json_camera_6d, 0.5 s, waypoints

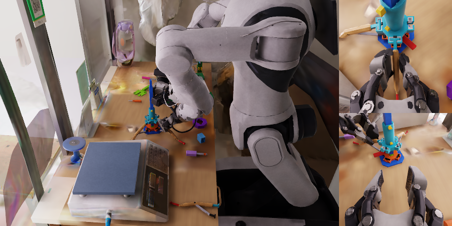R -66 -53 1376, -24 76 -61, -97 -15 20, 47. L -26 52 1261, -55 33 77, 64 -43 64, 11. Camera 825, 0 -82 -58
{"right": {"position": [-0.066, -0.053, 1.376], "rotation": [-0.063, -0.638, -0.767, -0.968, -0.147, 0.203], "gripper": 0.047}, "left": {"position": [-0.026, 0.052, 1.261], "rotation": [-0.541, -0.841, -0.023, 0.639, -0.429, 0.638], "gripper": 0.011}}

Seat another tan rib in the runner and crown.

{"right": {"position": [-0.066, -0.053, 1.376], "rotation": [-0.063, -0.638, -0.767, -0.968, -0.148, 0.203], "gripper": 0.048}, "left": {"position": [-0.026, 0.053, 1.261], "rotation": [-0.537, -0.843, -0.023, 0.643, -0.427, 0.636], "gripper": 0.000}}
